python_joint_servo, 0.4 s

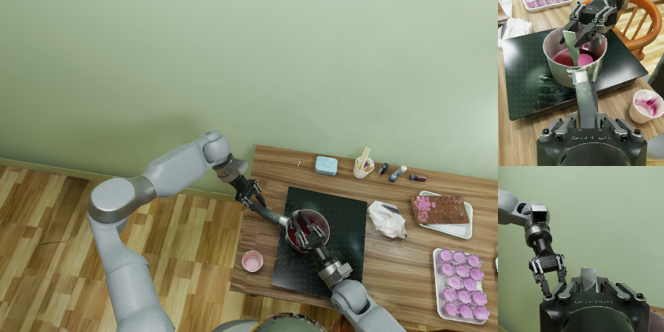R joints -80 45 -3 114 33 16 4, 444 -71 211, 83 56 5, 56 -82 -12, 26. L joints -19 -55 80 -69 -45 -7 69, 472 36 150, -31 -56 -77, -88 48 0, 31. Camera 33 54 1288, 47 3 -88, 9 -100 1
right.servo_j([-1.397, 0.794, -0.052, 1.990, 0.584, 0.282, 0.065])
right.gripper.move(0.026)
left.servo_j([-0.329, -0.968, 1.394, -1.208, -0.778, -0.118, 1.209])
left.gripper.move(0.031)

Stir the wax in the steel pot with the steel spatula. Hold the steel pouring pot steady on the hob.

right.servo_j([-1.596, 0.664, -0.014, 2.105, 0.583, 0.372, 0.118])
right.gripper.move(0.016)
left.gripper.move(0.024)
